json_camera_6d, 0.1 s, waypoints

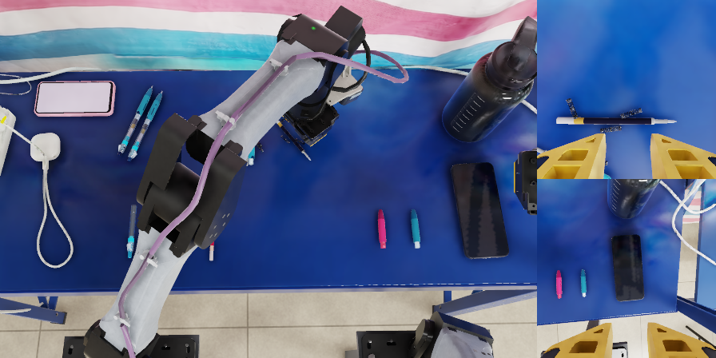R 315 -5 593, 14 -10 99, 99 -2 -14, 18. L 60 -89 874, 1 31 95, 61 75 -26, 24. Camera 847, 1 -33 -94
{"right": {"position": [0.315, -0.005, 0.593], "rotation": [-0.038, -0.995, -0.093, 0.989, -0.025, -0.143], "gripper": 0.018}, "left": {"position": [0.060, -0.089, 0.874], "rotation": [0.791, -0.584, 0.182, 0.612, 0.749, -0.256], "gripper": 0.024}}

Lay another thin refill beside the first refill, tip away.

{"right": {"position": [0.315, -0.006, 0.593], "rotation": [-0.039, -0.994, -0.098, 0.989, -0.024, -0.145], "gripper": 0.017}, "left": {"position": [0.033, -0.111, 0.877], "rotation": [0.928, -0.348, 0.131, 0.372, 0.878, -0.300], "gripper": 0.025}}
